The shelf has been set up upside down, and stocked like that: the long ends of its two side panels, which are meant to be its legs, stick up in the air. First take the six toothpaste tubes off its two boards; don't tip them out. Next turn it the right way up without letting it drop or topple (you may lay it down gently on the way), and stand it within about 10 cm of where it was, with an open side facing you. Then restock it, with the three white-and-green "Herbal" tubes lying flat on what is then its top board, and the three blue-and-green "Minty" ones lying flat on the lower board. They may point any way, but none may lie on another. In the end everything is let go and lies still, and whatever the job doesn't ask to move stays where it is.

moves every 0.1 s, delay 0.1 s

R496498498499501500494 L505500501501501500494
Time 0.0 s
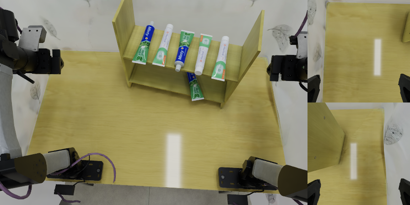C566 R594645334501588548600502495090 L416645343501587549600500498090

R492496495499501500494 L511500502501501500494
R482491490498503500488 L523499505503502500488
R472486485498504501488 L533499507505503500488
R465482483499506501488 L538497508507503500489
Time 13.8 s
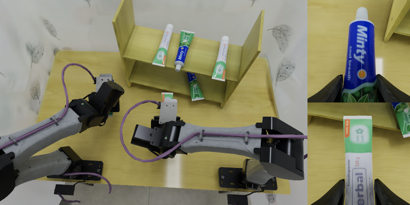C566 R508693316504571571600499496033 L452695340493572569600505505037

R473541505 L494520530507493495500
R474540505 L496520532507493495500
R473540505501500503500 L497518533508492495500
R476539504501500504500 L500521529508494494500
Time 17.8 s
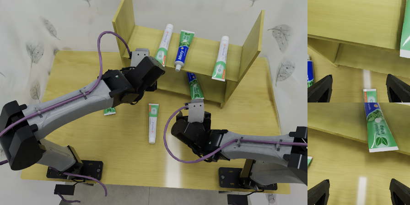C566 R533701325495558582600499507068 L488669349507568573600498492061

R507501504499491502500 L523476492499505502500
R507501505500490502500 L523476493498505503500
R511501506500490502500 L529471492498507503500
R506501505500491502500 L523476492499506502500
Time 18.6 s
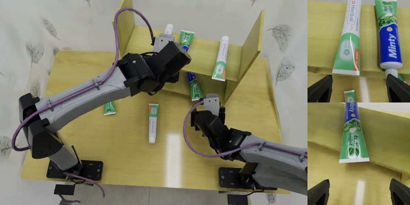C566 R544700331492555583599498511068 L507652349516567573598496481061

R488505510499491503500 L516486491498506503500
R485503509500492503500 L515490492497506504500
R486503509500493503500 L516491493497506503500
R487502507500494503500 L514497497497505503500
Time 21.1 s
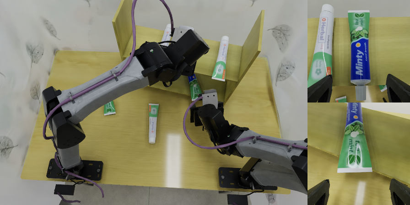C566 R543702335488556582599499515069 L518650352521568570596499473061

R494500501499497502500
R494500501499497502500 L500497500
R494500501500497502500 L499497500
R493500501500497502500
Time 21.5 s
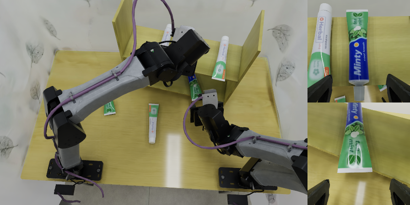C566 R543702335488556582599499515069 L519650352521568570596498472061

R493500501500497502500
R494500501499497502500
R494500501499497502500
R494500501499497502500
R494500501500497502500
R494500501500497502500
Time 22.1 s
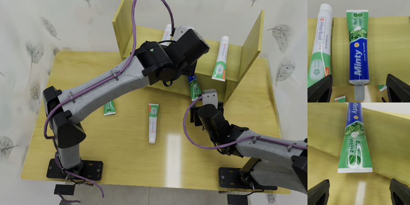C566 R543702335488556582599499516069 L518650352521569569596498472061

R494500501499497502500
R494500501499497502500
R492501506500497502500 L501502504
R491501510500497502500 L502504507
R488501523500497502500 L506511517501498500500
R485497534501497503500 L510517525
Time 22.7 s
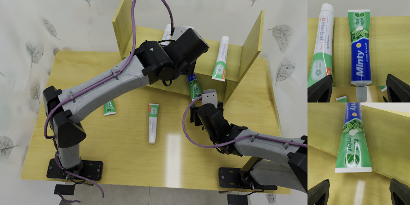C566 R543704336489557581599498515069 L518651353520569569596499473061

R481494543502496504500 L512524526501498499500
R479493545503495504500 L511527524
R479497544503494504500 L510522516502500497500
R480503540503494504500 L508521510
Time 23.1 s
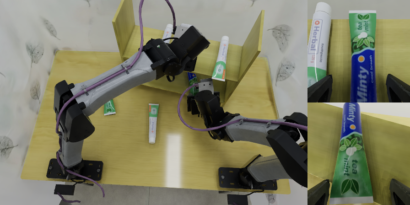C566 R542705348491558581599497513069 L519658361517569570597500476061

R482509530502494504500 L507515506
R484511521502494504500 L507510504
R486508512502494503500 L505506503501500498494
R490509505501495502500 L504507501500500499494
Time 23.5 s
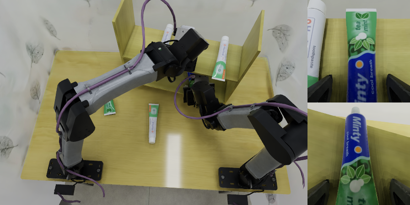C566 R538707357489555582599499514069 L521661363519568571597499475060

R493508501499495501494 L503508501499500500488
R495508499498496501494 L502508500499500500488
R495508498498496500488 L502508500499500500488
R496509498498496500488 L502506500500500500488
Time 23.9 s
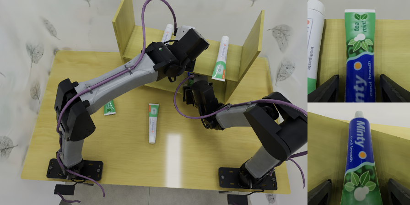C566 R537707359487554583599500515061 L521661363519568571597499475044

R496508498498496500488 L501500499500500500488
R497508499498496500488 L501493499500500500488
R498500497497496500488 L499482492500500500488
R499492495497496500488 L498471486500500500494
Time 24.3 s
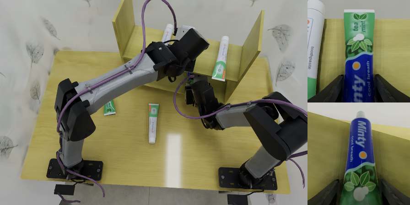C566 R537707359487554583599500515044 L521661362518569570597499475034

R502486488497497500488 L496471475501500499494
R503480483498497501488 L494475465501499498494
R503481474500498502494 L491484455501499498504
R503488465501498502494 L486483451502498497500
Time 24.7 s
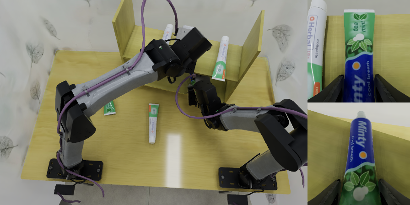C566 R539703355488556582599499516042 L520658356518571568596501473034

R501495458500500501494 L483481453504497496500
R501497457500503502504 L483481457505496495500
R502494460501507503500 L483484458505496495500
R503494462501510503500 L483487459505495496500
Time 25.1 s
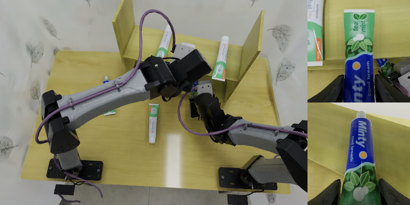C566 R539702341486557581598498518042 L517657341519572566596502471034

R505496462501512503500 L483488458505495496500
R508498463500513502500 L483488461505495496500
R512500474500512501500 L484488473504495496500
R514500479501512501500 L484488479504495496500
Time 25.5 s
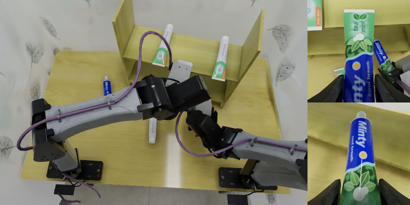C566 R537700330489556582599500514042 L515657328519572566596502471034

R512499482501512501500 L485488482505495496500
R508497481502510501500 L485490481505496497500
R506495485502509502500 L487489482505496497500
R504492490503509503500 L487489487505496497500
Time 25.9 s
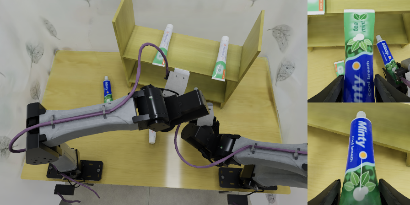C566 R539702321496558581600498507042 L513657320519572567596501472034

R503490493503508503500 L487489492505496497500
R502491494503507503500 L488489493504497497500
R503493494502506502500 L489489494504497497500
R502494495502505501500 L490489495505497497500
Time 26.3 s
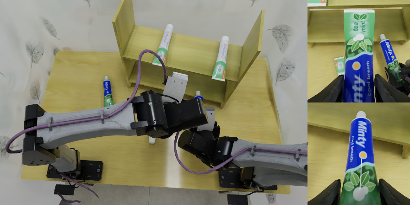C566 R540701317499558582600500502042 L512657317518572567596500473034

R502494496502505500500 L490489497505498498500
R501494496503504500500 L490489499505498498500
R501494498503504500500 L491488500505498498500
R502494500503503500500 L491488500505498498500
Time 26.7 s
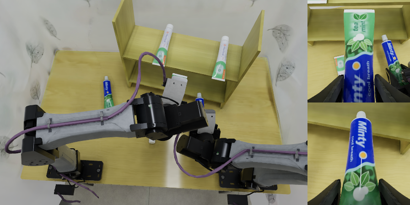C566 R540700315500558582600500500042 L511658316518572567596500474034

R502494503503503500500 L492488500505498498500
R501494503503502500500 L492488500505498498500
R500494503503502500500 L493488500505498497500
R500494503503502500500 L493488500505498497500
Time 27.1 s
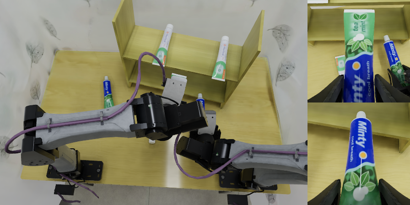C566 R540701315501558582600500498042 L511658316518572567597501474034

R500494503503502499500 L493488500505498497500
R500494503503501499500 L493488500505498497500
R500494503503501499500 L493488500505499497500
R499494503 L493488500505499497500
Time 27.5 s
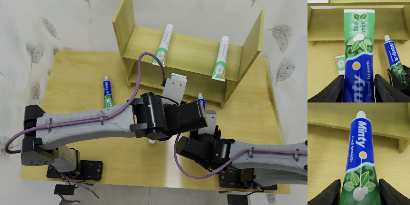C566 R540701315501558582600500498042 L511658316517572567597500474034

R499494503 L493488500505499498500
R499494503 L494488500505499497500
R499494503 L494488500505498497500
R499494503 L494488500505498497500
R499495502 L494488500505499497500
R500497502 L494488500505499498500
L494488500505499498500
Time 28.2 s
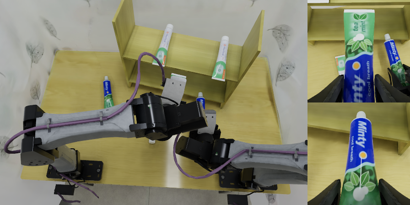C566 R540699315502556583600500497042 L511657316517572567597500475034

L494488500505499497500
L494488500505499497500
L494488500505499497500
L494488500505499497500
L494488500505499497500
L495489500504499497500
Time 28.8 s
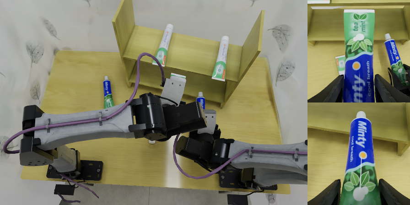C566 R540699315502556583600500497042 L510657315518572568597500474034

L497493501503498498500
L499498501
hold
hold
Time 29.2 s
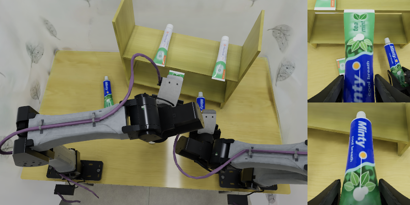C566 R540699315502555583600500497042 L509654315519569570597499475034

L501502500
R499503498 L499505500
R499507496 L497509499
R497516490 L490519497500498501500
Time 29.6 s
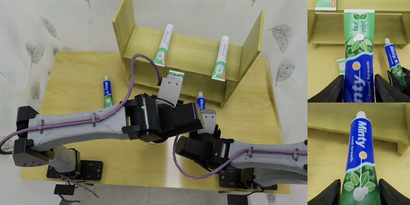C566 R540699315503555583600499497042 L509655315518569570597499476034

R494524485500501502500 L485525496
R494533483500502502500 L481529495500497499500
R496538483500503503500 L481530495500496497500
R500538487500504504500 L483531495501495496500
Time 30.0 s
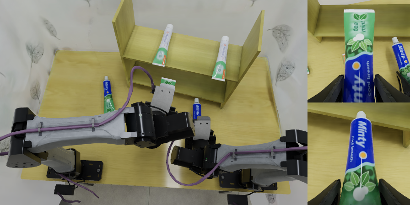C566 R537705312503556583600496499042 L503663314515570570597503477034

R502537490501504505500 L483532495501495496500
R504532495501504506500 L483533495501495496500
R505528497501503505500 L483533496501495496500
R504520498501502505500 L483532495501495496500
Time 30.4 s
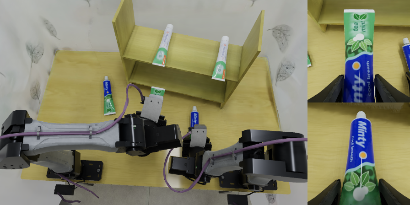C566 R537719308505556583600496497042 L495676312511570570598503481034

R504515498501501504500 L483532495501495496500
R504508498 L482533495501495496500
R506506498 L481533496501495496500
R507506497499500500523 L480534496501495496500
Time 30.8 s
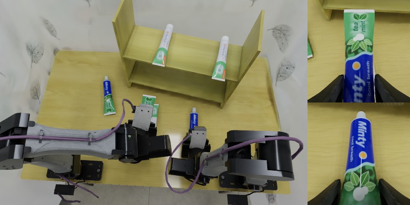C566 R536722309503555584600501496042 L487688310509570571599503485034

R508506497499500499523 L479534495501495497500
R510506496498500498515 L479534495501495497500
R510507496497500497500 L478534495501495497500
R511508495497500496500 L486522497501496497500
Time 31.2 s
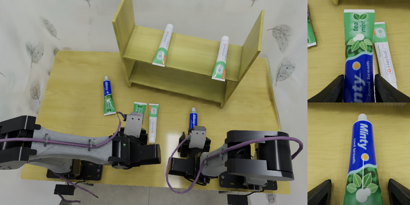C566 R535721309502553585600504496064 L479700308507570571599502489034

R511504495497500496500 L487523497501496497500
R511500494497500496500 L487526497501496497500
R510489493497500497500 L483536497501496500500
R507478492497500498500 L483541498500496502500
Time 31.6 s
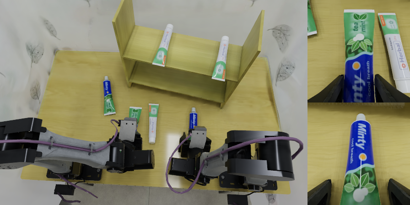C566 R536721309503554584600502495064 L475708306507569572600498492034

R506467495497500498500 L490535499500497501500
R509463497496501496500 L496527500
R515467498496501493500 L499520500
R519469504494502491500 L499516500
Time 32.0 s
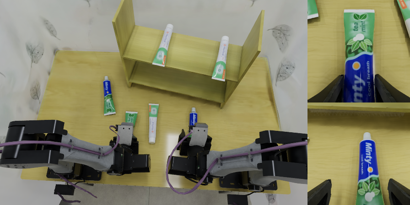C566 R533708309499553585600509496064 L471718306505570572600499494034

R523471509493503490500 L496514500
R522469513492503491500 L495512500
R516480506492501492500 L493512499499500504500
R514482506490500492500 L492512498498500505500
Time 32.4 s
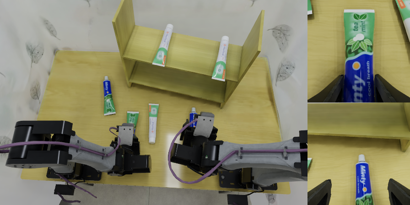C566 R536696313504553585599508490064 L473719306507568573600496495034

R513482507489500492500 L491512497497500505500
R513475511489501495500 L491512496497500505500
R510480507490499497500 L491511496497500505500
R509481505489498496500 L490512496497500506523
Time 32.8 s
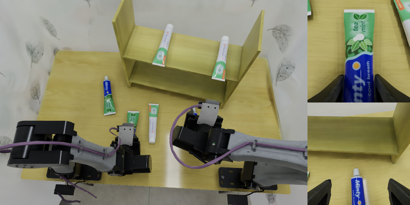C566 R539684319511555583599505484064 L473719307507567574600495495034

R510481506488498496500 L490512496497500506523
R509475510488499497500 L490512496497500506514
R508481506490499498500 L490511496497500506500
R507481505490498499500 L489510496497500506500
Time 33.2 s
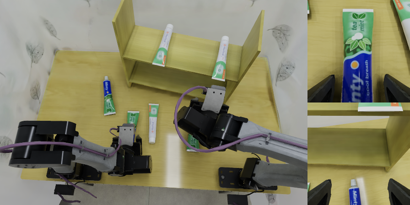C566 R542674325515558580598503480064 L473720307508567574600494495055

R507481505489498499500 L489510497497500506500
R507474509489499500500 L489510497497500506500
R505481506490498500500 L489510497497500506500
R503484506489498499500 L489510497497500506500
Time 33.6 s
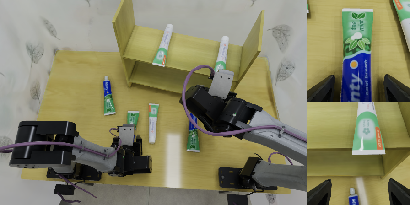C566 R545664329517560578597504477064 L474720307508567574600494495055

R504485506488498498500 L488510497497500507500
R504478510488499500500 L488510497497500507500
R503486505489498500500 L488510497497500507500
R502491504489497500500 L488510497497500507500
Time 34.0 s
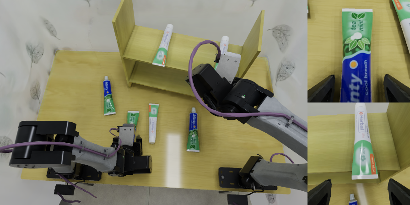C566 R548652336520562576596503472064 L474720307508567574600494495055

R502496504489497500500 L488510497497500507500
R500495505490497501500 L489509497497500506500
R500501507491497502500 L491507497497500505500
R498510506492496501500 L495505498497500503500
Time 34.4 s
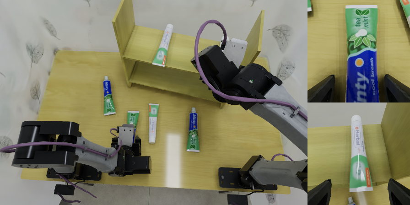C566 R550646340522565573595501470064 L472721306505567574600498495055

R497516506492496501500 L497503498
R494516506493495502500 L497503498
R492514505494495504500 L497503498
R491514505495495504500 L497503498
